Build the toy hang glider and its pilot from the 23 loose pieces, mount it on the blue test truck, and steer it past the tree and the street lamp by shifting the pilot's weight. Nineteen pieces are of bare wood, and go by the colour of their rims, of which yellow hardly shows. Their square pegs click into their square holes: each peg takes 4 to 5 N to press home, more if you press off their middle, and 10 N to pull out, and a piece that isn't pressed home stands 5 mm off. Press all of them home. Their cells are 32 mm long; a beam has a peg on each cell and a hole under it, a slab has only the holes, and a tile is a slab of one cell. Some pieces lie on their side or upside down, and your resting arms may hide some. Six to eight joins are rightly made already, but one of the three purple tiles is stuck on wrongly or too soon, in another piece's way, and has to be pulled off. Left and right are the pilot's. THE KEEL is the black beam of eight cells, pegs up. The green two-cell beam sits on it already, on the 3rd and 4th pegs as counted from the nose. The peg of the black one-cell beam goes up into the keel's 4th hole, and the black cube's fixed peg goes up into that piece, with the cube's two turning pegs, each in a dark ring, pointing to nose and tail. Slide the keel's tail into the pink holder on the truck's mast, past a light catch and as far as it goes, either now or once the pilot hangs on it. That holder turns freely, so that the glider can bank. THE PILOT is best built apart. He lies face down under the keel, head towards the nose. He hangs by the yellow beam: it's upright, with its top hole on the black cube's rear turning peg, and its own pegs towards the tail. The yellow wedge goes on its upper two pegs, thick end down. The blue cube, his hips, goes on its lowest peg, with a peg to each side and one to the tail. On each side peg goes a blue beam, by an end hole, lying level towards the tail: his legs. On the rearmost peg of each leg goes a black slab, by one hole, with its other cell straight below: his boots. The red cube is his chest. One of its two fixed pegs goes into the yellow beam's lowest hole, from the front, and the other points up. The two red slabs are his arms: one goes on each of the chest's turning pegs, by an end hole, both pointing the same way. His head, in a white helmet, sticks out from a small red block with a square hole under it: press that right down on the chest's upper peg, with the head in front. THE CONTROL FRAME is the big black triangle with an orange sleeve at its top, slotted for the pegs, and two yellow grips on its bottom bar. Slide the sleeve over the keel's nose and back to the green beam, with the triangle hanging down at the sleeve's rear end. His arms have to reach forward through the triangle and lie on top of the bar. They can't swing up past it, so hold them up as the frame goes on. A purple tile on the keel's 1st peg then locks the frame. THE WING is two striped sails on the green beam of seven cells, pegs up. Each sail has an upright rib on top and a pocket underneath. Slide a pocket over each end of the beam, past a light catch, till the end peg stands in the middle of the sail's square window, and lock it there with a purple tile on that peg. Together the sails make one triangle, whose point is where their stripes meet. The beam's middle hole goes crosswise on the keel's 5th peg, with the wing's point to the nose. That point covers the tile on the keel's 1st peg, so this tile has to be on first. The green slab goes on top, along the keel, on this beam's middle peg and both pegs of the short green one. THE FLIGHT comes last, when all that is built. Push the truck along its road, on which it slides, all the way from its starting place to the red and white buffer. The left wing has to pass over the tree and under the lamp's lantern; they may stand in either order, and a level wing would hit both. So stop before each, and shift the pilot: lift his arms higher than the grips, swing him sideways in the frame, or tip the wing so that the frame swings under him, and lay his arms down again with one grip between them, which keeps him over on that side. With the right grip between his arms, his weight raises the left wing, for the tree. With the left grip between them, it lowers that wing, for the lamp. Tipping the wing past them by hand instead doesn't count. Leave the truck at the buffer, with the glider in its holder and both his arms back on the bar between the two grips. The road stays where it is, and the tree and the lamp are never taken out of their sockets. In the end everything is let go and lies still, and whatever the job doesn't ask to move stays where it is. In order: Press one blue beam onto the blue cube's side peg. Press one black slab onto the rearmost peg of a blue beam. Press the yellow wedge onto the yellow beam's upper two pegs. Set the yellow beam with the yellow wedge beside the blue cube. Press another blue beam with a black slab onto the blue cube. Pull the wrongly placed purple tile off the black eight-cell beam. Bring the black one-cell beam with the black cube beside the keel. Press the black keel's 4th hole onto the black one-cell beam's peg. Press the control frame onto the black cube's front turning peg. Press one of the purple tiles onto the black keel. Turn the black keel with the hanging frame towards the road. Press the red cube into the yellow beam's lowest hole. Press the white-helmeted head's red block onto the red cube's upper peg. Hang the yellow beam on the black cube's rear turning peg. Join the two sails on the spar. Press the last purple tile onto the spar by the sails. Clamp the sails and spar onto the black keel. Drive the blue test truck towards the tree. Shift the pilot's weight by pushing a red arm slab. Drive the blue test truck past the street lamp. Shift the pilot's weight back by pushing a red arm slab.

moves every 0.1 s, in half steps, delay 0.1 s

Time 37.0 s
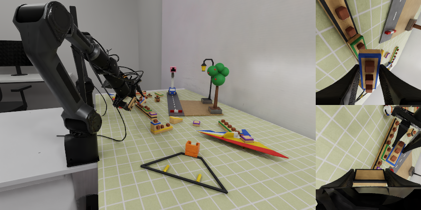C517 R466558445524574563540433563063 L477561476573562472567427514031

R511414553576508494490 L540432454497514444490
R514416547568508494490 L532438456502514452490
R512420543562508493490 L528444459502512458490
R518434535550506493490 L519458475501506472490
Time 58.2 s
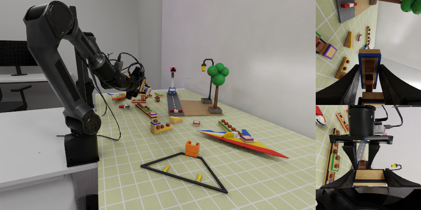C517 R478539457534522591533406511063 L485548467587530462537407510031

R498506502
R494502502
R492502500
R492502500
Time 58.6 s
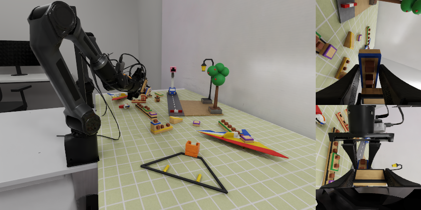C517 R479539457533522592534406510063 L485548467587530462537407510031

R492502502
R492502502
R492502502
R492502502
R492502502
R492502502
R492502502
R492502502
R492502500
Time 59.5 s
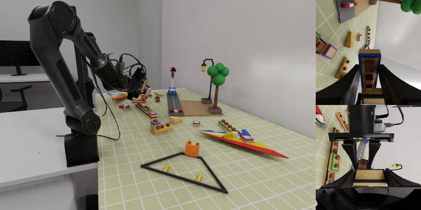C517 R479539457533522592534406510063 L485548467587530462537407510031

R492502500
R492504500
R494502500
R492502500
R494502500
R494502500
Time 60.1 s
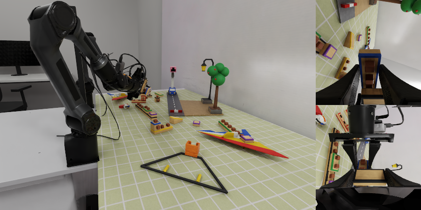C517 R479539457533522592534407510063 L485548467587530462537407510031

R494502500
R494502500
R494502500
R494502500
R494502500
R494502500
R496502500
R498502498
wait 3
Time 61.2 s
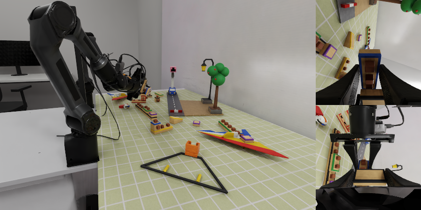C517 R479540457532522592534407510063 L485548467587530462537407510031

hold
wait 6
R502500500500498500490
R504500500
R504502500
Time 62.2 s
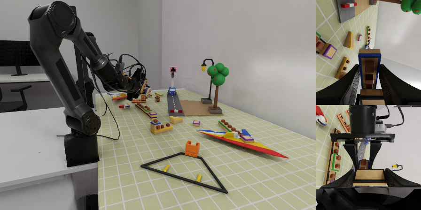C517 R479540457532522592534407511063 L485548467587530462537407510031

R506500500
R508500500
R508500500
R510502501
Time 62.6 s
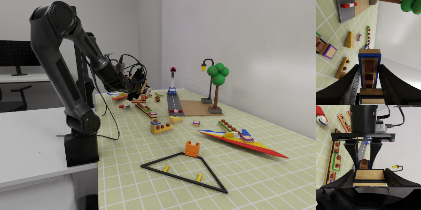C517 R479540457530522593534407511063 L485548467587530462537407510031

R512502501
R510502501
R510502501
R508502500
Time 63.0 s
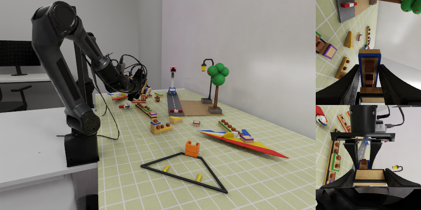C517 R480540457530521593534406511063 L485548466587530462537407510031

R508500500
R506500500
R506500500
R506500500
R506500500
R506500500
R506500500
R506500500
R506500500
R506500500
R506500500
R504500502
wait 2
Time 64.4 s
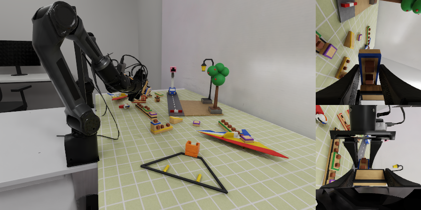C517 R480540457531522593534407511063 L485548466587531462537407510031

hold
R516508495496506502490 L498496494500502498490
R529520485490512503490 L495492490
R541530478488516505490 L491486486500504496490
R549540473484520507490 L489484481500508494490
R548540470484520507490 L489482481500508494490
R552544467484522507490 L487482479500508494490
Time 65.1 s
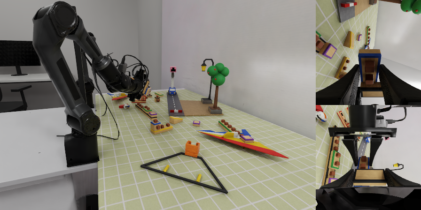C517 R482541456531523592534407511063 L485548466587530462537407510031

R550542469484522507490 L487482479500508494490
R548542468484522507490 L487482479500508494490
R548542468484522507490 L487482479500508494490
R548542468484522507490 L487482479500508494490
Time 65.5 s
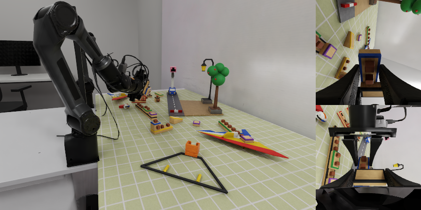C517 R482541457531523592534407511063 L485548466587530462537407510031

R533528478490514505490 L491488486500506496490
R521516487494510502490 L495492490500504496490
R514510491496506502490 L496494492500504498490
R508504494498504500490 L498496496500502498490
R502500498500502500490 L500498498500500500490
R498496502502500498490 L502500500
R494492504502498498490 L502502502
R490490505504496498490 L504504504502498500490
R492490504 L502504502
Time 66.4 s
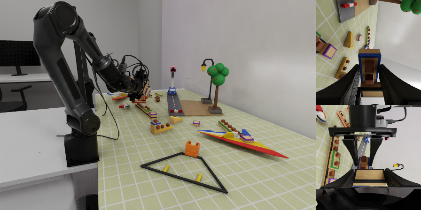C517 R482541457531522592534407511063 L485548466587530462536407510031

R488486505506494496490 L504504502
R484482507506494496490 L506506504502498502490
R480478509508492496490 L506508506
R480480509508492496490 L506508504
R482480509508492496490 L506508504
R482480509508492496490 L504508504
R482480509508492496490 L504508504
R482480509508492496490 L506508504
R482480509508492496490 L506508504
R482480509508492496490 L504508504
R484480507508492496490 L504508504
R484482507508494496490 L506508504
R484482507506494498490 L506508504
R484484507506494498490 L506508504
R484484507506494498490 L506510504
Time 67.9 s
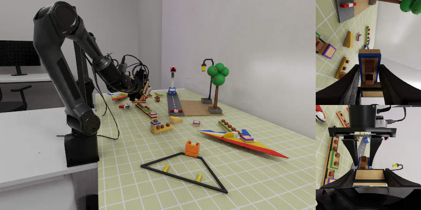C517 R482540457531522592534406511063 L485547467587530462536407510031

R490488505504496498490 L504504504
R494490504 L502500504500498500490
R494490504 L502500504
R498494502502498500490 L502496504
R502498500500500500490 L502494504
R502498500500500500518 L502496504
R502500498500500500518
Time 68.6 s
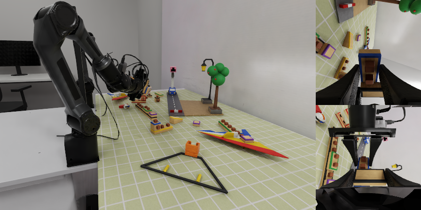C517 R481540457531521593533406510064 L485547467588530462536407510031

R502500498498500500516
R506506496
R510510495494506502500
R512512493494506502500
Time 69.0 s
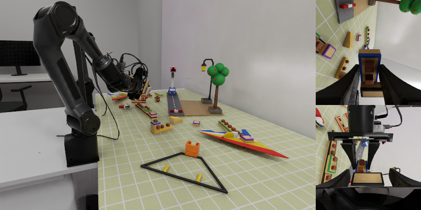C517 R480538458528518594532406509080 L485547467587530462536407509031

R514512491494506502500 L502496500
R516512491494508502500 L502496500
R514512491494508502500 L502496498
R514512491494508502500 L502496498
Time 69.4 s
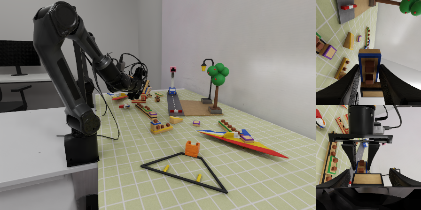C517 R479538458527518594532406509080 L485547467588531463537408510031

R516512491494508502500 L502496498
R517514489494508502500 L502496498
R517514489494508502500
R517514489494508502500
R517514489494508502500
R517514489494508502500
R514512491494506502500
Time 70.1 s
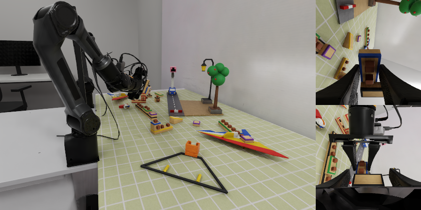C517 R479538458528518594532406509080 L485547467588530463536407510031

R510512493496506502500
R506508494
R504506496
R502508496
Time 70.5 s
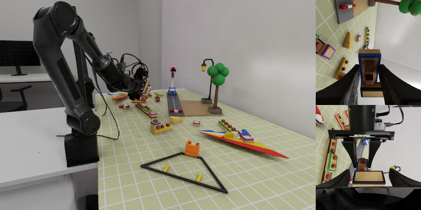C517 R481539458530519593532406509080 L485546467588530463536407510031

R500508498
R500506498
R500508498
R500508496
R500508496
R500508498
R500508498
R500508498
R500508498
R500508498
R500508498
R493498474
R488488451500500500500
R498492430496510504500
R508504424490518507500
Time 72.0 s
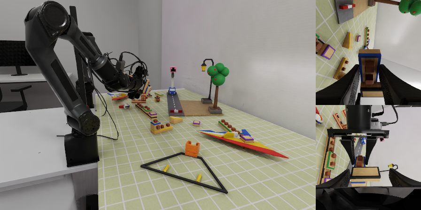C517 R480536453532518593531405507080 L485546467588530463536407510031

R532518428485534519500
R550526432485544527500
R559530439486550537500
R561526443490554546500
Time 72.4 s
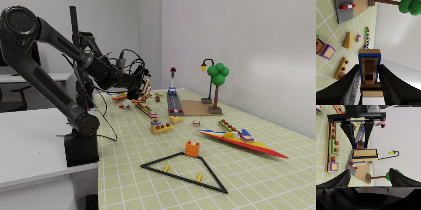C517 R485537442545526585540409507080 L485546467588530463536407510031

R561524451493554554482
R556524457495554558482
R552528467497554562490
R547534476497554564500
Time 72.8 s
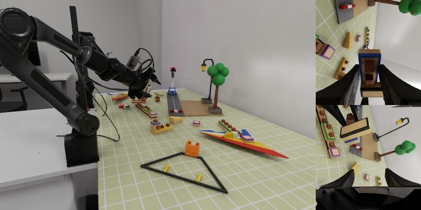C517 R495539434559543568563423494063 L485546467588530463536407510031

R545540486497554566500
R542546492495552566500
R540548502495552566500
R538550508495552564500
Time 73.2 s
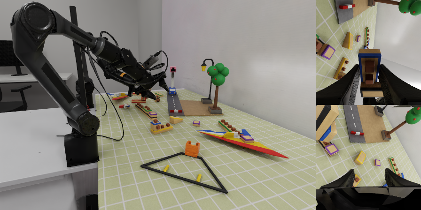C517 R502545432558566549581448474063 L485546467588530463536407510031

R537554516495554564500
R537556520495554564500
R537556526495552560500
R534556532493550556500
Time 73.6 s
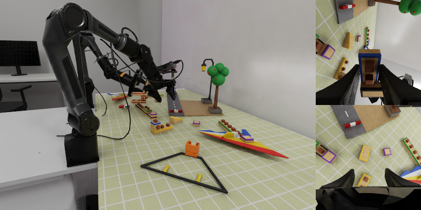C517 R509552436543584532584475451063 L485546467588530463536407510031

R530560536493544550500
R528560537494540546500
R522562531494532536500
R519560525495524528500
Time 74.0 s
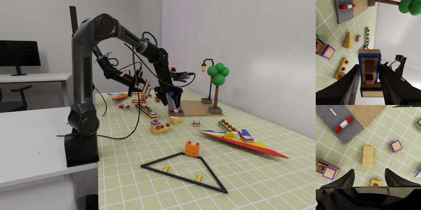C517 R515562443526594521574495433063 L485546467588530463536407510031

R509542512497514516500
R506522502497508510500
R502508496498504504500
R502504496
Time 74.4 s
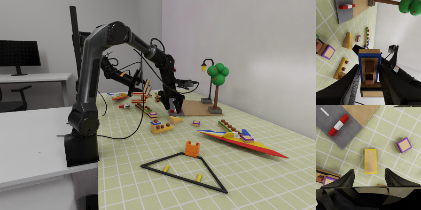C517 R516568446520596519569500428063 L485546467588530463536407510031

R500504494
R500504494
R500504494
R500504494
R500504494
R500504494
R500504496
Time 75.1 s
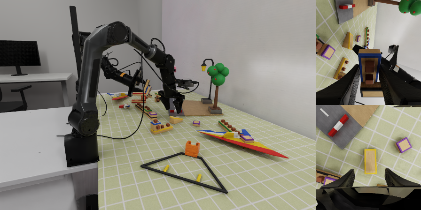C517 R516568446519596518569500427063 L485546467588530463536407510031

hold
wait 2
R502506500
R506510500
R508514502
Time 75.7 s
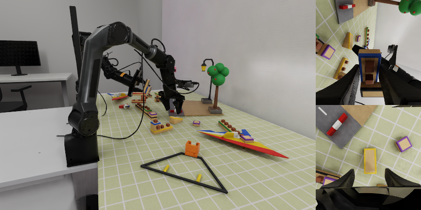C517 R516569446519597518568500427063 L485546467588530463536407510031

R508516504
R510516507502498496500
R510512507502498496500
R510514507
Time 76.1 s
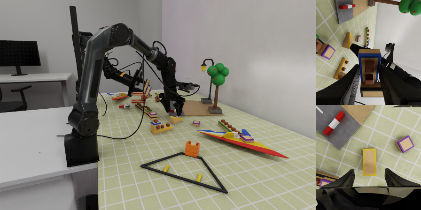C517 R517571446518597517568500427063 L485546467588530463536407510031

R506518502
R506520502
R506520502
R506522502
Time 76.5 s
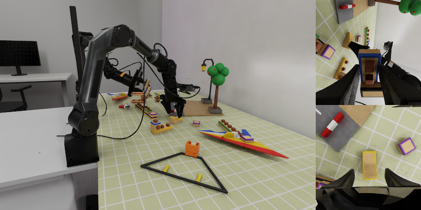C517 R518573447519597518568500427063 L485546467588530463536407510031

R506522502
R504518500
R504518500
R504518502
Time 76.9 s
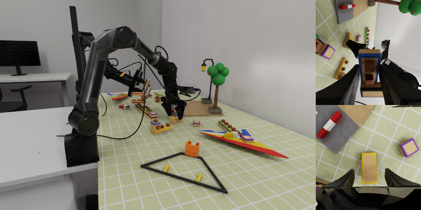C517 R519576447519597518568500427063 L485546467588530463536407510031

R504520502
R504522502
R504522502
R502516502500498498460
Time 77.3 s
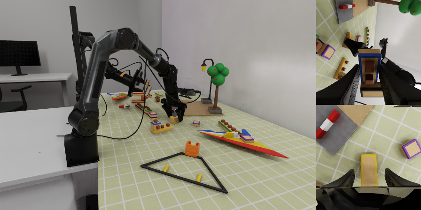C517 R519578448519597518568500427063 L485546467588530463536407510031

R502510500500498498460
R500504500500498498460
R500504500500498498470
R500504498500498498470
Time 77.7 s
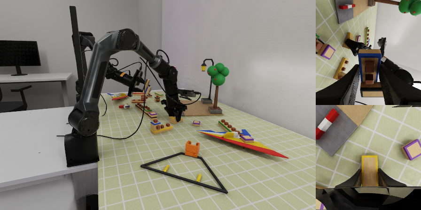C517 R519580448519597518568500427031 L485546467588530463536407510031

R500504498500498498470
hold
hold
hold
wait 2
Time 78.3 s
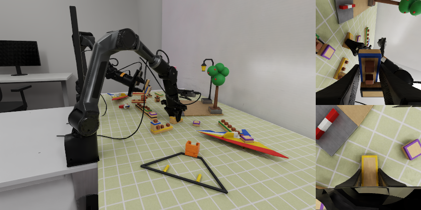C517 R519580448519597518568500427031 L485546467588530463536407510031

hold
R498472498
R498440494500500502490
R490426459500506502490
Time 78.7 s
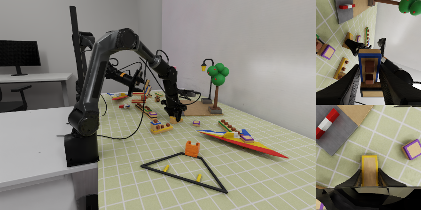C517 R519579448519597518568500427031 L485546467588530463536407510031

R486420427500510502490
R476432393500516502490
R465450368498518504490
R463468372500520504490
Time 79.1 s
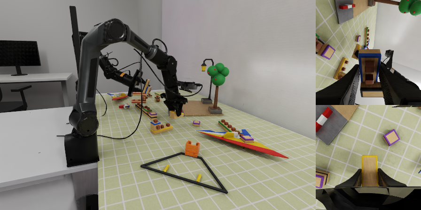C517 R518568435521597516564499424031 L485546467588530463536407510031

R466478382502520502490
R476508425502514500490
R486532461502510500490
R496526492504504498490
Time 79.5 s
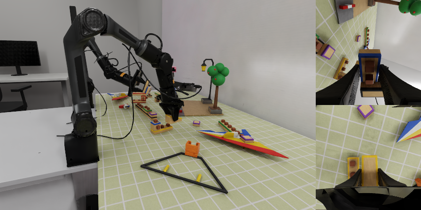C517 R513567416521597512557498418031 L485546467588530463536407510031

R502508502
R502498504
R500496506
R500496506
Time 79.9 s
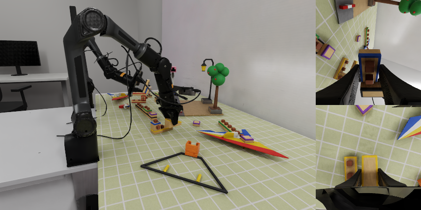C517 R513570415522597513557498418031 L485546467588530463536407510031

R500496504
R500496506
R500496506
R500496506
R500496506
R498496506
R500496504
R500496504
R500496502
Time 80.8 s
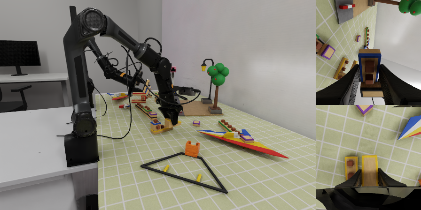C517 R513570416522597514556499417031 L485546467588530463536407510031

R500496502
R500496502
R500496502
R500496502
R500496502
R500496502
R500496502
hold
R491496512
R483496521
R477500527500500502490
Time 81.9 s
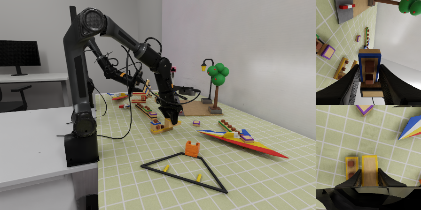C517 R512570417521597514556500417031 L485546467588530463536407510031

R474504529
R483502515
R485504511
R486504509496498500490
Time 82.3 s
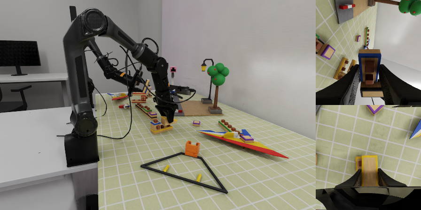C517 R509570421520597515555501417031 L485546467588530463536407510031

R486506509
R486506509
R486508507496500502490
R488508503
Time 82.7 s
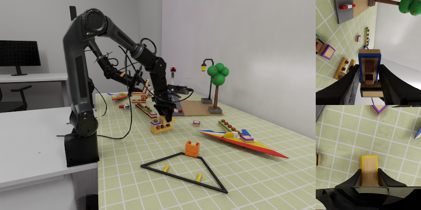C517 R507570424520597515555501417031 L485546467588530463536407510031

R490510503
R492514504
R494514500
R496510498
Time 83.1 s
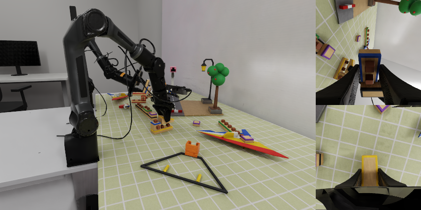C517 R506571425520597514554501416031 L485546467588530463536407510031

R498508496
R498508496
R498508496
R498508496
R498508496
R498508496
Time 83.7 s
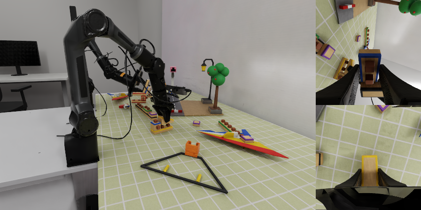C517 R505571425520597514555501416031 L485546467588530463536407510031

R498504498
hold
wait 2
R502504500
R502506502
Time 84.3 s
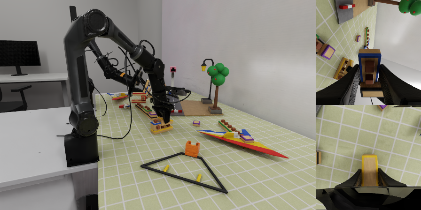C517 R505572424519597513555500417031 L485546467588530463536407510031

R502506502
R500508500
R500508500
R500508500
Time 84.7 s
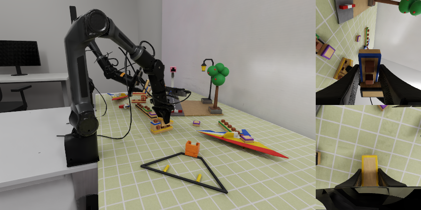C517 R505573425520597513555500417031 L485546467588530463536407510031

R500508500
R498510500
R498510498
R496508498
